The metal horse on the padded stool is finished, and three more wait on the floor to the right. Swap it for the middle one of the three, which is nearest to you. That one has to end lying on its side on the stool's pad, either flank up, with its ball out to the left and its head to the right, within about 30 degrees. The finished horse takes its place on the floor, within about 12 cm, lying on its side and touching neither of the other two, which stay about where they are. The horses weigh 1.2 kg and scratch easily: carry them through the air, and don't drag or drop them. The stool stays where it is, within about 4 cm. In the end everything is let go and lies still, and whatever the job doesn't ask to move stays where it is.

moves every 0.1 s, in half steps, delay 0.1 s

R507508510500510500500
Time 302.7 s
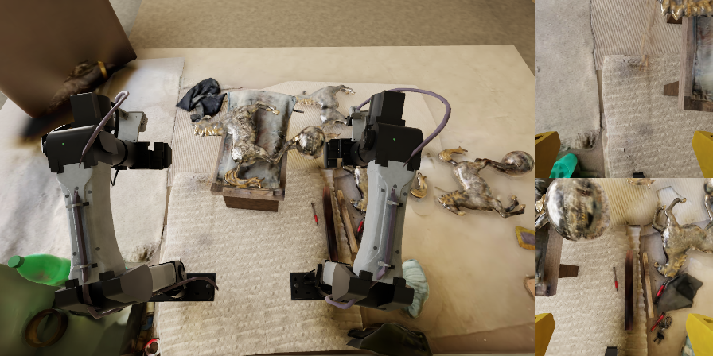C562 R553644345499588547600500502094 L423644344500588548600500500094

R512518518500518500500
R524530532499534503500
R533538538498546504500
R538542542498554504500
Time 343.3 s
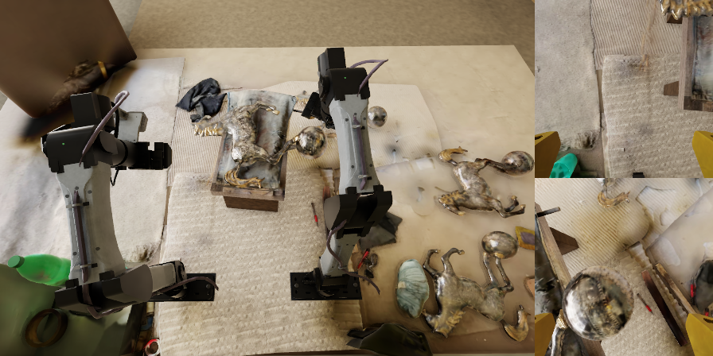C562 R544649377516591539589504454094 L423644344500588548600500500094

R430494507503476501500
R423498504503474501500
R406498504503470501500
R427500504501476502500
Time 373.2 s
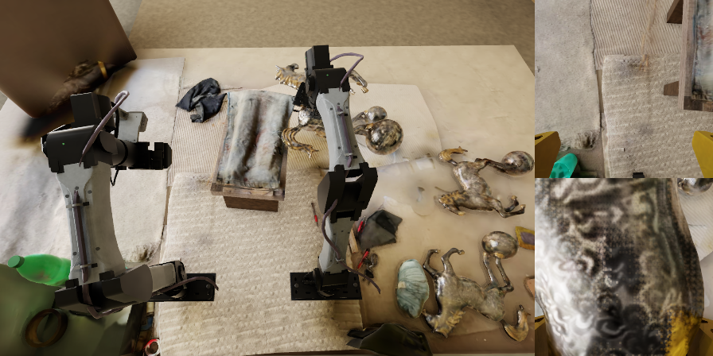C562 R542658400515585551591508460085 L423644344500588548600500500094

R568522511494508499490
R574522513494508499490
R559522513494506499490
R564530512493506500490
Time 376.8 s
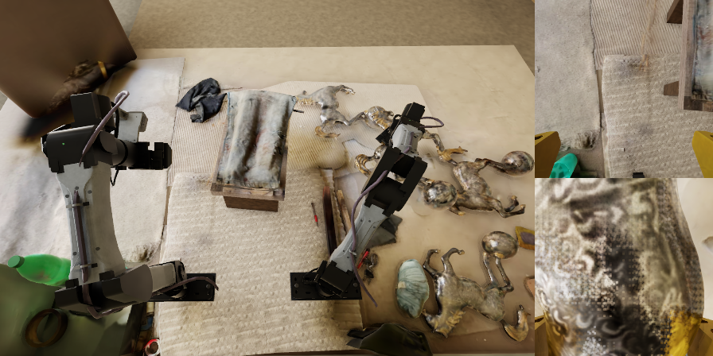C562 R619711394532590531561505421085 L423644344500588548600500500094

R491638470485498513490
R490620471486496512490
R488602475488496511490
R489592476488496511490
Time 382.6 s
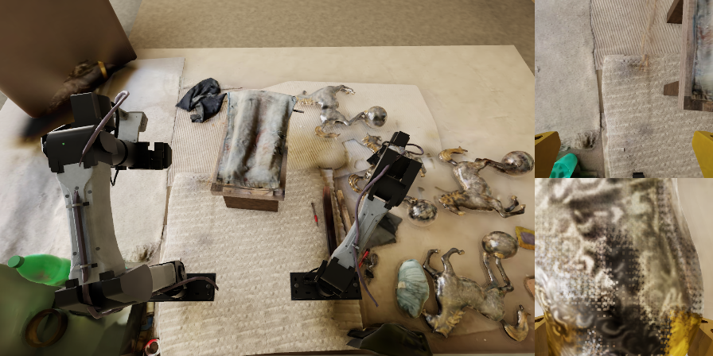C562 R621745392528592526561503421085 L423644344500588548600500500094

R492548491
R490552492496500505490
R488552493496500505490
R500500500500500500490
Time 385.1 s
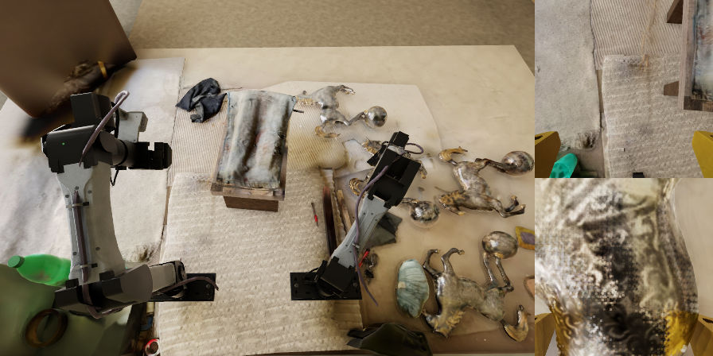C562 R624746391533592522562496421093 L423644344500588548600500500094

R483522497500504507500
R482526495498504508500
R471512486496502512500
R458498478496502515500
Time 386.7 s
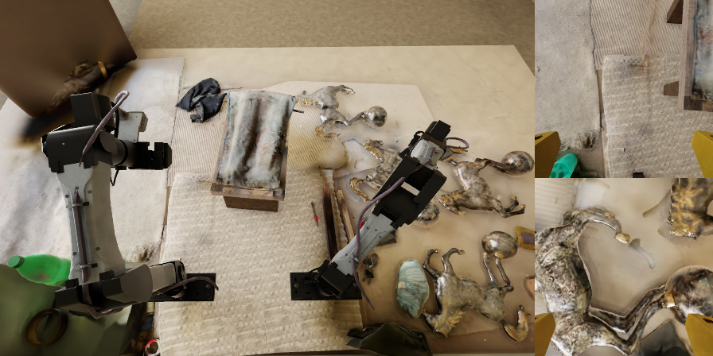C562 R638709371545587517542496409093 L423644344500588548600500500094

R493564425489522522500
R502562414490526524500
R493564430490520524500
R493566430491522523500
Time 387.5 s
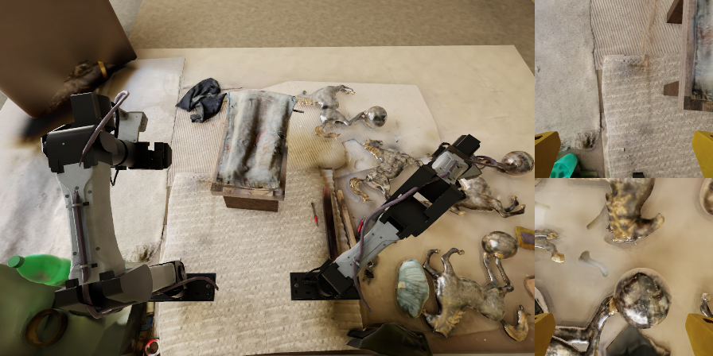C562 R650705352548587506522494403093 L423644344500588548600500500094

R488572426492524524500
R491570416492526524500
R485570432494522523500
R484572434494522523500
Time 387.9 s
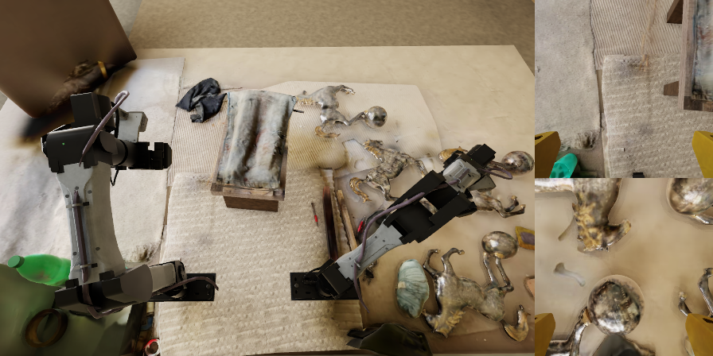C562 R656704341549587500511493401093 L423644344500588548600500500094

R483576429495524525500
R486576420495526525500
R481576433495522525500
R478578433495522525500
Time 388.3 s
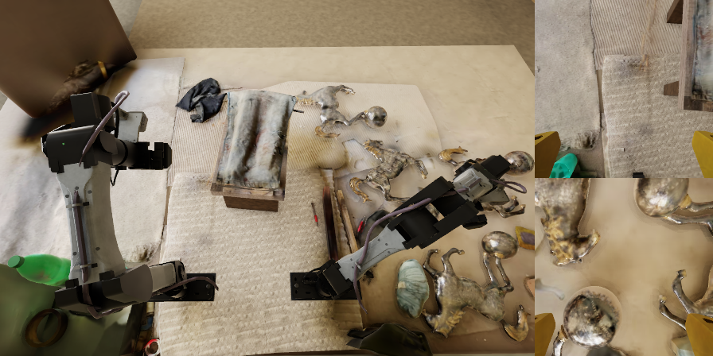C562 R661704331549587494500493400093 L423644344500588548600500500094

R479578430497524524500
R481580423498528526500
R475580439498522526500
R474582438497522524500
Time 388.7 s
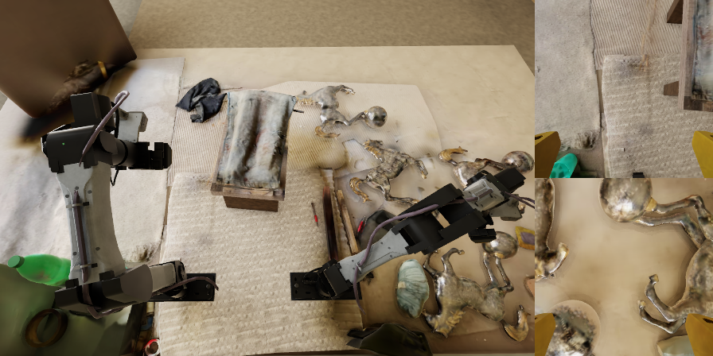C562 R665704320547587488489492401093 L423644344500588548600500500094

R478584435499524523500
R480588424500528524500
R475590439500522524500
R474594440500524524500
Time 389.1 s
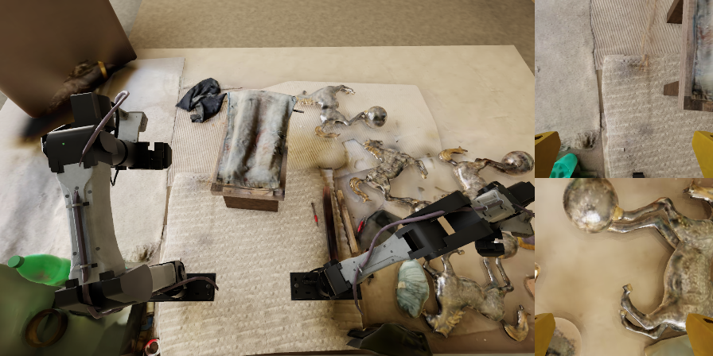C562 R668704308546587482478492403093 L423644344500588548600500500094

R473598439501524526500
R475604428501528526500
R472602444501522526500
R468606447500522529500
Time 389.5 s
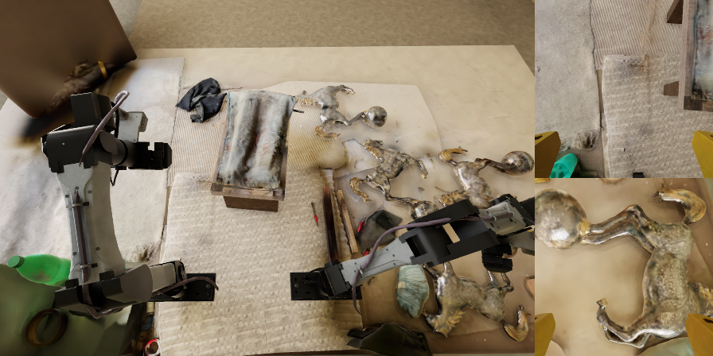C562 R670704297545586477467492406093 L423644344500588548600500500094

R467610452502520528500
R467614455503520529500
R467614455503520529500
R466614465503518529500
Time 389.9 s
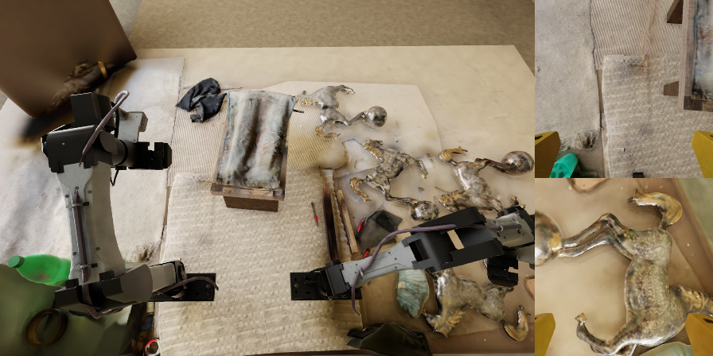C562 R671704288543586472459491409093 L423644344500588548600500500094

R465610478504514527500
R465604485504512527500
R467604486504512527500
R465606488505512528500
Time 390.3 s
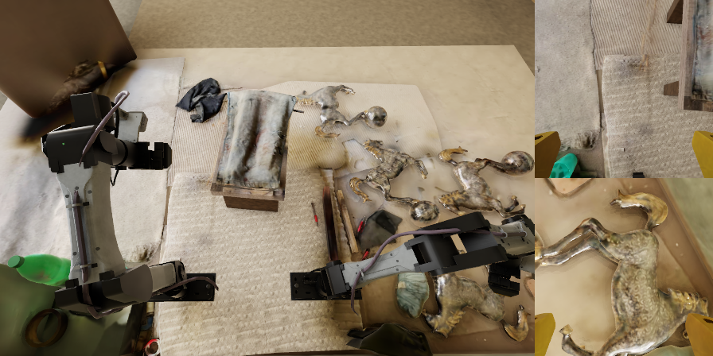C562 R672706282541586469454490412093 L423644344500588548600500500094

R466604489506510527500
R466602489506510527500
R468600493505510525500
R466600499505508525500
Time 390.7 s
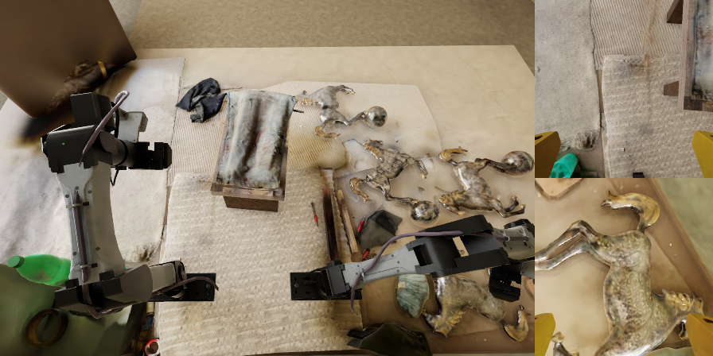C562 R672707279539586468452490413093 L423644344500588548600500500094

R467598505505506525500
R467598508505506525500
R467598508507506524500
R467598508507506524500
R467598508508506526500
R467598508506504527500
R467598508508504526500
R465598509506504527500
R465600509506504527500
R466598511506504527500
R466598511506504527500
R466598511508504526500
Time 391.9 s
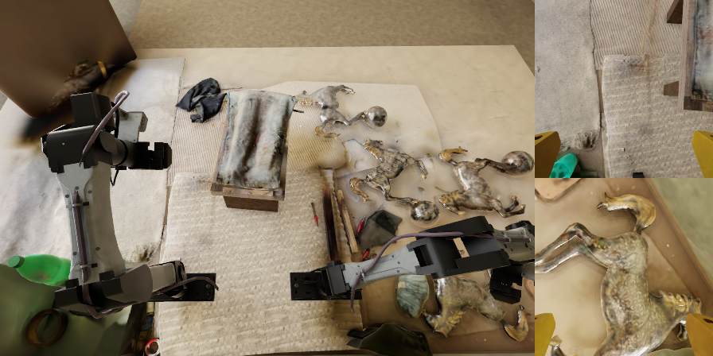C562 R672707278539586467450489414093 L423644344500588548600500500094

R465600509508504526500
R465600509506504527500
R464600510506504527500
R465600512506504527500
R465600512506504527500
R465600512508504526500
R465600512508504526500
R464600510506504527500
R464600510506504527500
R465600512506504527500
R465600512508504526500
R465600512506504527500
R461600507506500527500
R456600503505496525500
R452600501506492527500
R445602501506494530500
R451590507508496529500
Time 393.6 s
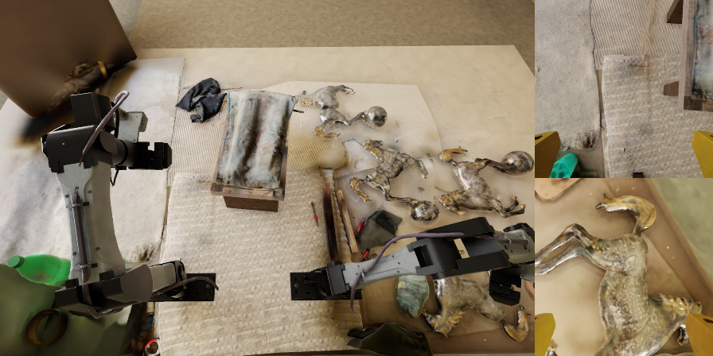C562 R672709277539586467451489413093 L423644344500588548600500500094

R456580513510496525500
R457578515510498525500
R457580515510498525500
R457578515510498525500
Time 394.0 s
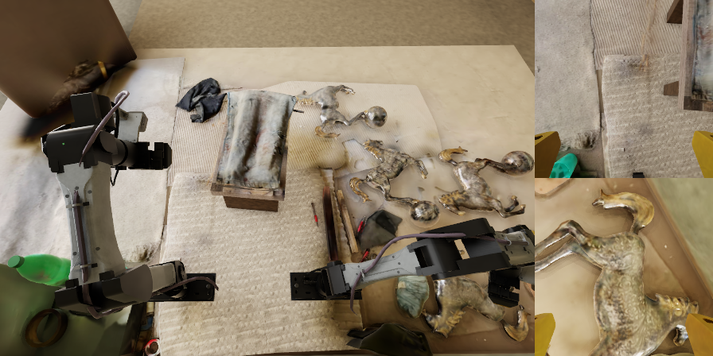C562 R671709276539586467453488413093 L423644344500588548600500500094

R457578515510498525500
R457578515510498525500
R457578515510500525500
R457578515510500525500
R457578515511500524500
R457578515510500525500
R457578515510500525500
R457578515511500524500
R457578515510500525500
R457578515510500525500
R457578515510500525500
R457578515510498525500
R457578515510498525500
R463574513509500520500
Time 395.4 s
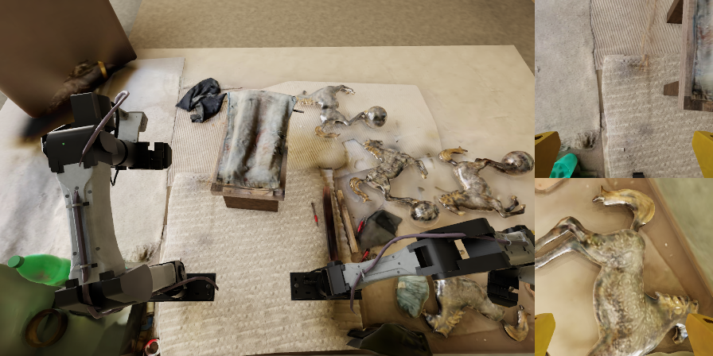C562 R671710276538587467453487412093 L423644344500588548600500500094

R465570512508500519500
R466568511506500520500
R469564511508500519500
R471562510507500517500
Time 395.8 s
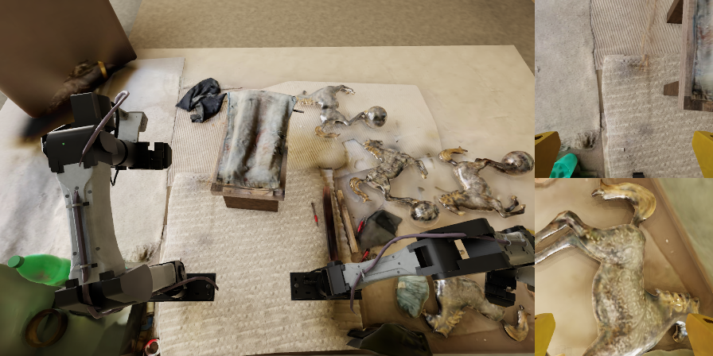C562 R670711276537587468454487412093 L423644344500588548600500500094

R471562510507500517500
R471562510507500517500
R471562510507500517500
R471562510507500517500
R475556510506500515500
R480548506505502514500
R486536505502502511500
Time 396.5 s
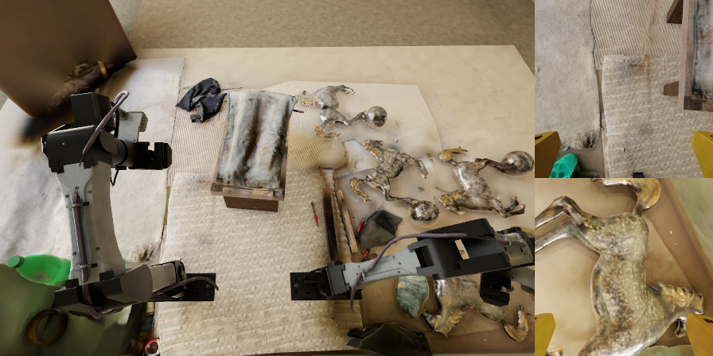C562 R668715277533589470455487412093 L423644344500588548600500500094

R489524502502502506500
R491520501502502506500
R491520501502502506500
R498538497501502504500
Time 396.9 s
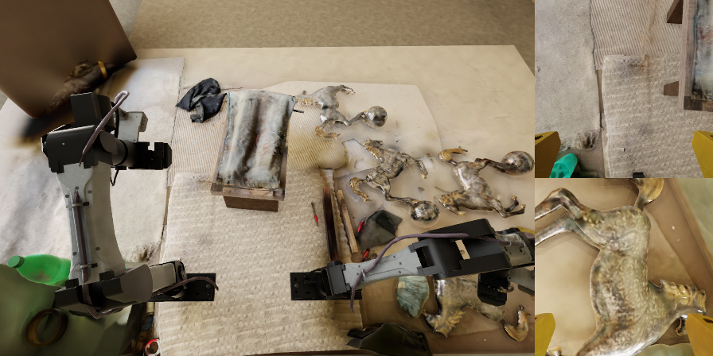C562 R667716278532590471455487411093 L423644344500588548600500500094

R505556489501504504500
R514580481500504507500
R516596474500504510500
R515570483500502507500
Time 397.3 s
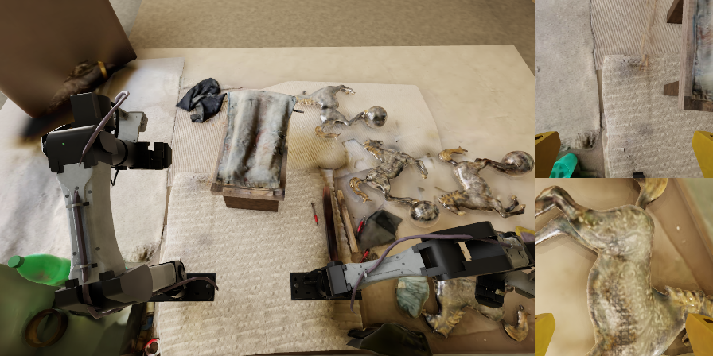C562 R668724276531590470454487412093 L423644344500588548600500500094

R525554488
R538542488
R535536491
R523544487
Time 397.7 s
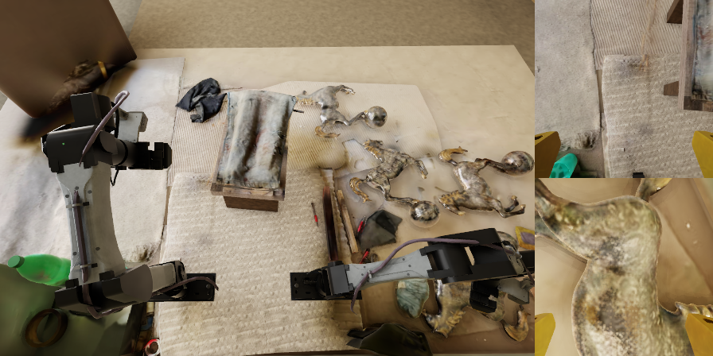C562 R671734273529591470453487413093 L423644344500588548600500500094

R522542490
R524534493
R519532492
R520528494499500498500
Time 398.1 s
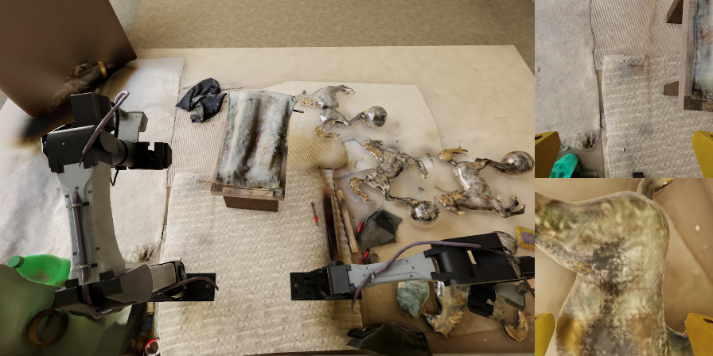C562 R672740271528591470453486413093 L423644344500588548600500500094

R520526494
R518522495
R515520494
R517520493
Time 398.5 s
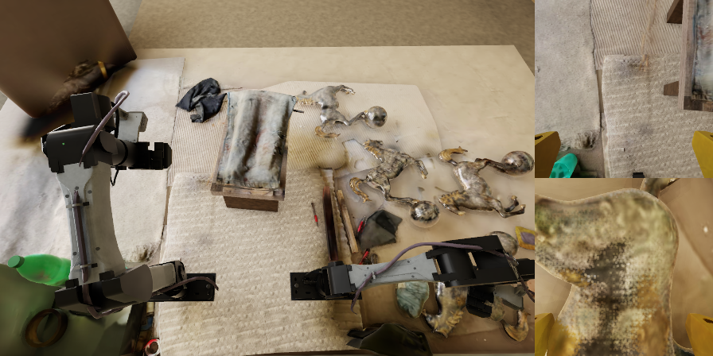C562 R673743271528591470452486413093 L423644344500588548600500500094

R517520493
R516522492
R513518494
R512514497
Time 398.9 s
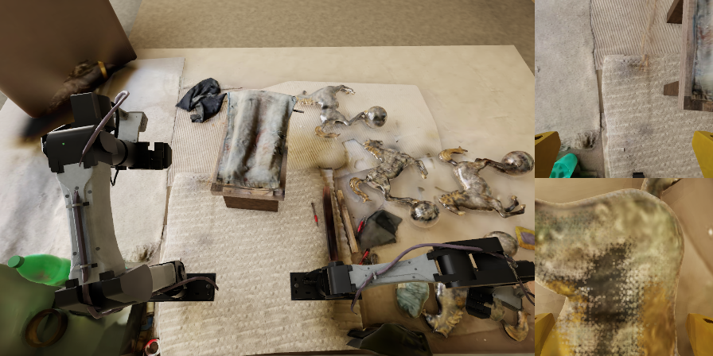C562 R674746270528591470452486413093 L423644344500588548600500500094

R513508498
R512508499
R512508499
R512508499
R512508499
R512508499
R509508499
R509508499
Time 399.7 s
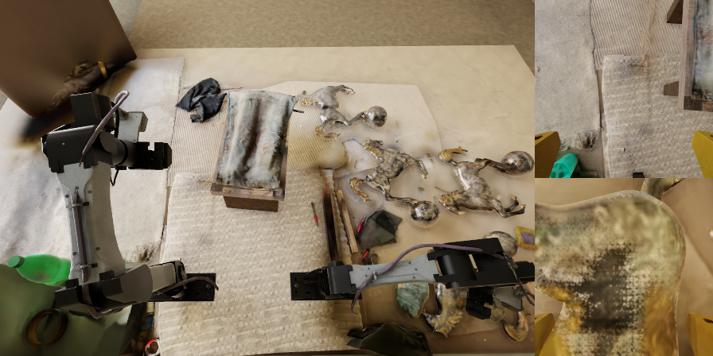C562 R675746269529591470452487413093 L423644344500588548600500500094

R506506498
R506504498
R506504498
R506504498
R506506498
R507504500
R504504499
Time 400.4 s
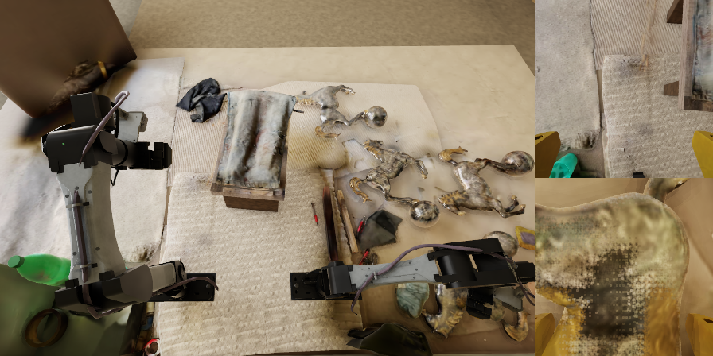C562 R675746269529591470452486413093 L423644344500588548600500500094

R504502499
R504502499
R504502499
R504504499
R502504499
R502504499
R502504499
R502504499
R502504499
R502504499500498500460
R502502499500498500460
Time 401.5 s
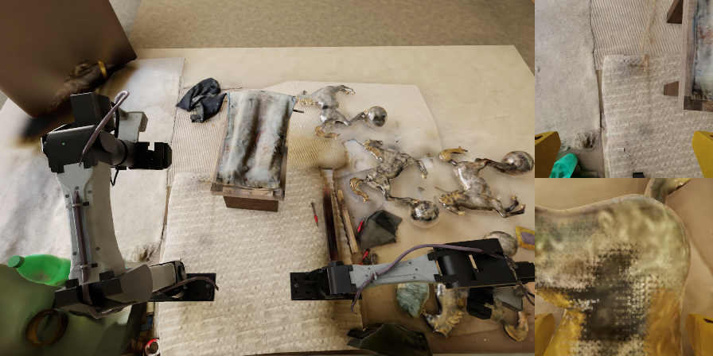C562 R676747269529591469453486413088 L423644344500588548600500500094

R501502502503500501460
R502504503504502499460
R502504503504502499460
R522470504505502489490
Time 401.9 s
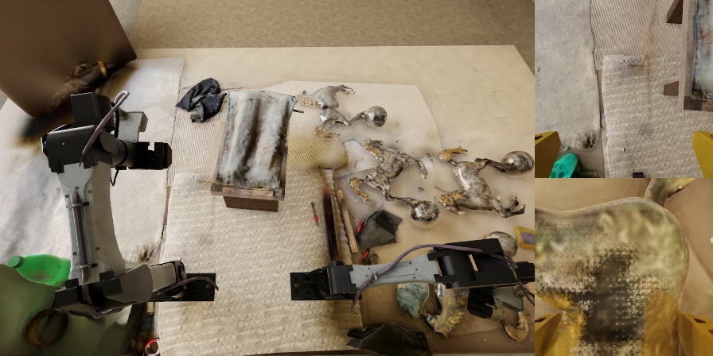C562 R676746269529590469454485413082 L423644344500588548600500500094

R543436507504502481490
R541438506504502481490
R541438506505502482490
R541438506505502482490
R541438506504502481490
R541438506504502481490
R541440506505502482490
R541438506505502482490
R541438506504502481490
R541438506504502481490
R541440506505502482490
R548426506504502478490
R556414508505502475490
R563398508506502469490
R572384506505502465490
R571380508506504467490
R571376508506502467490
R571376508506502467490
R572376506505504465490
R572376506505504465490
R572376506505504465490
R572376506505504465490
R572376506505504465490
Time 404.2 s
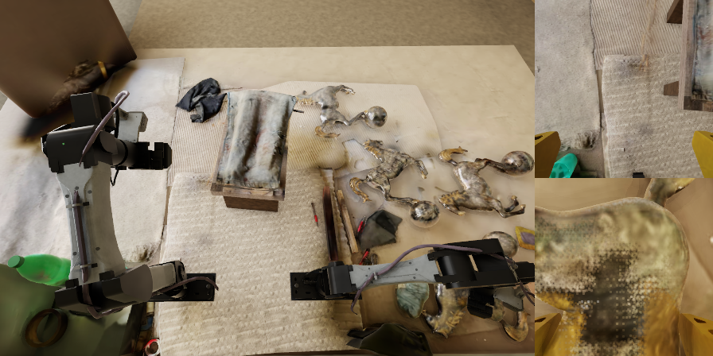C562 R676746269529591469454485413082 L423644344500588548600500500094

R569374506504504466490
R558376504503504469490
R546382503502504474490
R536388502501504477490
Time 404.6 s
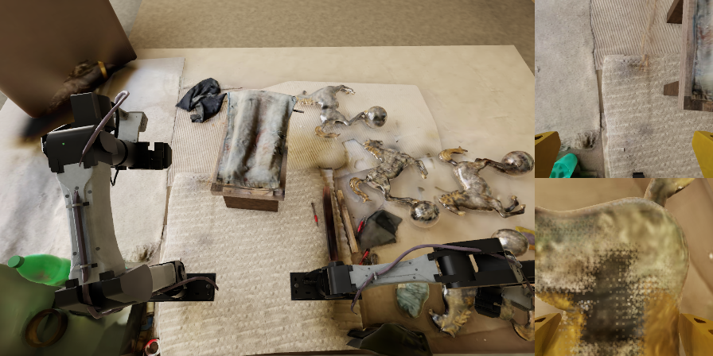C562 R680742269533589470453488412082 L423644344500588548600500500094

R533398502503504479490
R536402502501504477490
R536404502501504477490
R537404501503504476490
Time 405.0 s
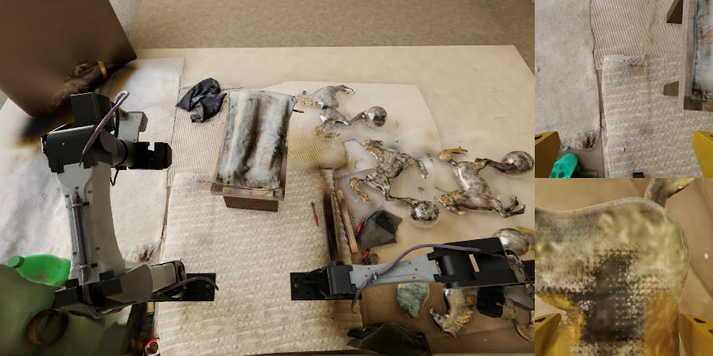C562 R680741269533590470453488412082 L423644344500588548600500500094

R536404502503504476490
R536404502503504476490
R536404502501504477490
R536404502501504477490
R537404501501504477490
R537404501501504477490
R537404501503504476490
R536406502501504477490
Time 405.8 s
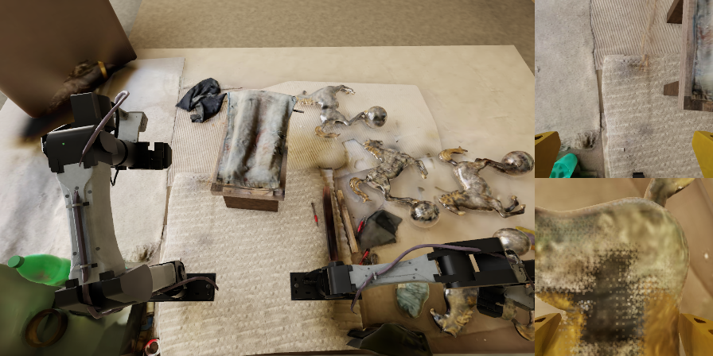C562 R680740270533590470453488412082 L423644344500588548600500500094

R536406502501504477490
R534406501501504477490
R536406502501504477490
R534406501501504477490
R534406501501504477490
R536406502501504477490
R536406502501504477490
R536406502501504477490
R534406501501504477490
R536406502501504477490
R534410501501504477490
R530418501501504480490
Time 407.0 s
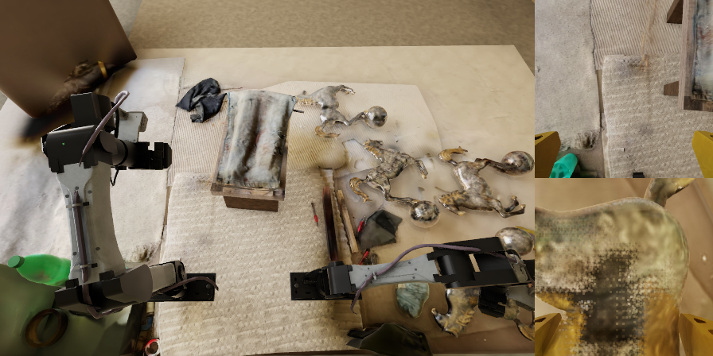C562 R681738270534589470453489413082 L423644344500588548600500500094

R527426501501502480490
R527428501500502483490
R526430502500502483490
R524430500500502483490
R524430500500502483490
R524430500500502483490
R524430500500502483490
R518408512500500483490
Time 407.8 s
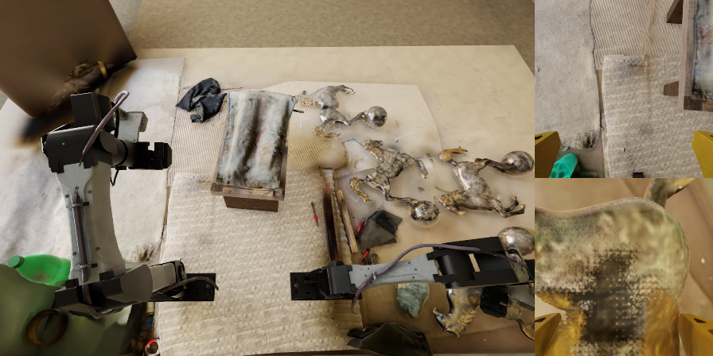C562 R681737270535589470452490413082 L423644344500588548600500500094

R509390523500498483490
R496382534501496487490
R483392546502492492490
R467412566501488497490
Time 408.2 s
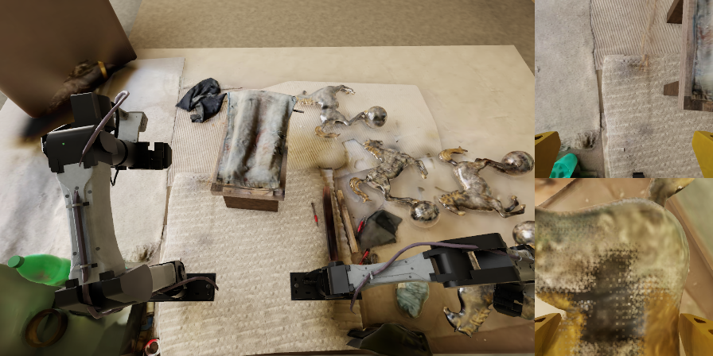C562 R683722270541586471452494413082 L423644344500588548600500500094

R460428580498484501490
R449440595498478504490
R446446605496476505490
R447456599496476505490
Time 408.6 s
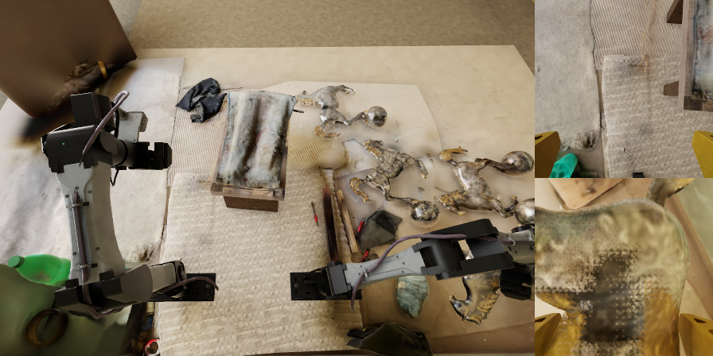C562 R679707282545586475460494409082 L423644344500588548600500500094

R453464590497476502490
R455472579497478502490
R461486553495484503490
R457490551493482505490
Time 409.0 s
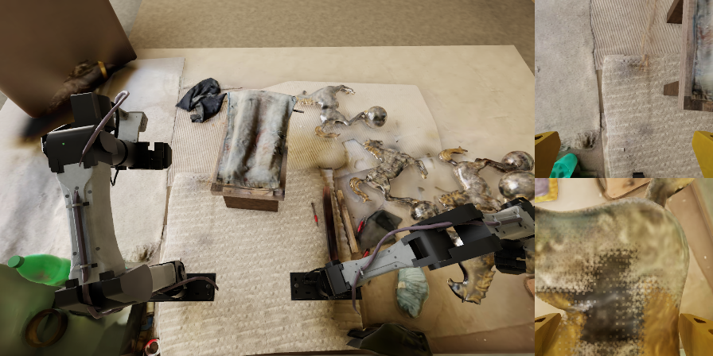C562 R674699297548585481471495404082 L423644344500588548600500500094

R453488559493480505490
R445482569493478505490
R456486559493480505490
R456482559495480503490
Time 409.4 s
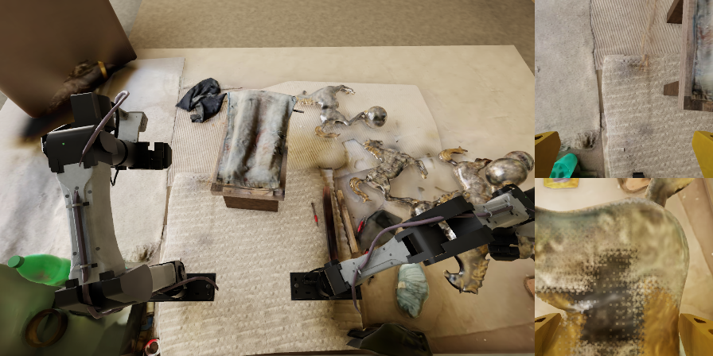C562 R669695307549586484480494402082 L423644344500588548600500500094

R452480557494480502490
R445476562494478502490
R456480552494480502490
R451482555494478502490
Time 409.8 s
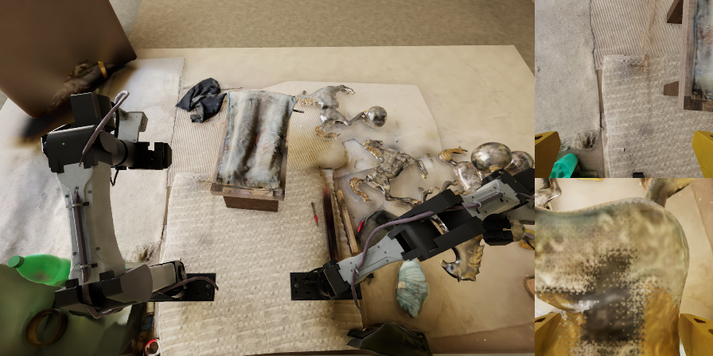C562 R664690316550586489489493401082 L423644344500588548600500500094

R447484553492478503490
R440482558493476505490
R449488547492480503490
R450484551494480502490
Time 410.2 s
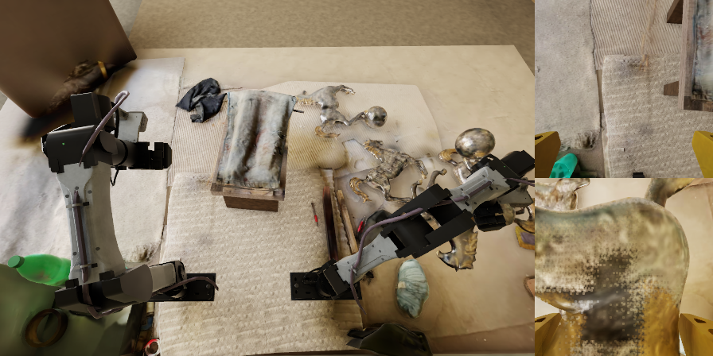C562 R657685325551586493500492400082 L423644344500588548600500500094

R447482550494480502490
R438478554494476502490
R452478547494480499490
R451472548496478498490
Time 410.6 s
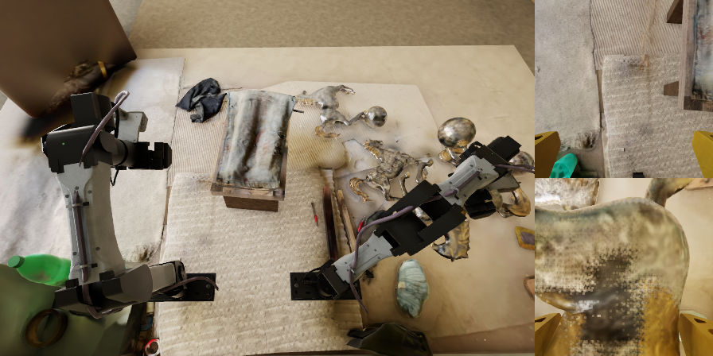C562 R649682333550586497510491401082 L423644344500588548600500500094

R447472546494478499490
R440470551494476499490
R454474546496480498490
R452468547498478497490
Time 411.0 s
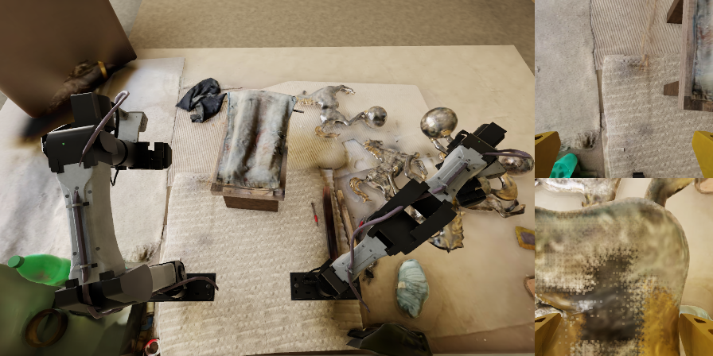C562 R640678340550587501520489403082 L423644344500588548600500500094

R449462547497478495490
R440454551497476495490
R454458546498478494490
R452456547501478494490
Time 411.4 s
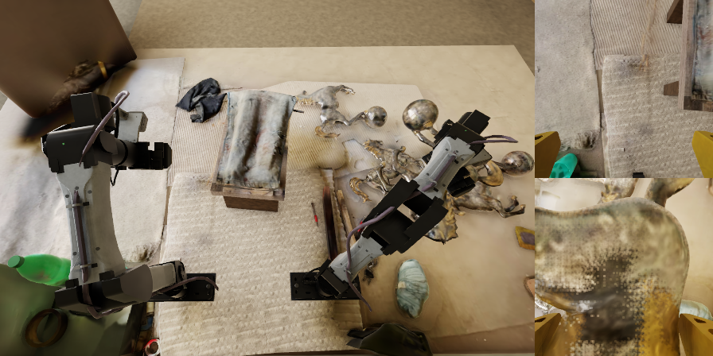C562 R631673346549587504531488406082 L423644344500588548600500500094

R450458544499478496490
R438460547497474495490
R450468544498478494490
R447468546499476496490
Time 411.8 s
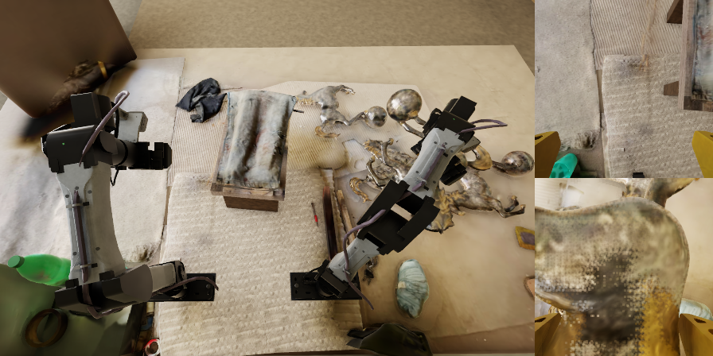C562 R622668353549587510541488409082 L423644344500588548600500500094

R444468543498476497490
R435466547497472495490
R447472543498476494490
R446472544499476496490
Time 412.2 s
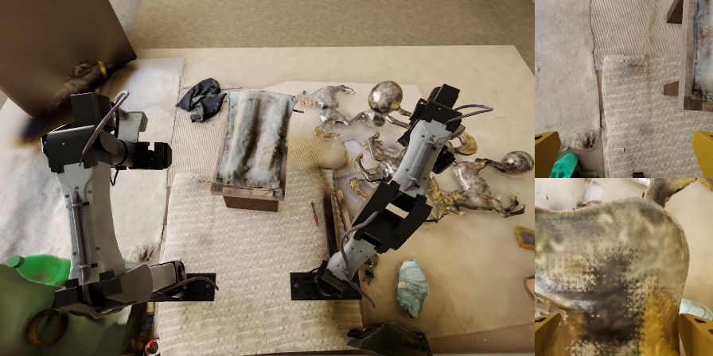C562 R613663359548587515551487415082 L423644344500588548600500500094

R442474542498476497490
R433474548495472496490
R446482544497476495490
R445488547497474495490
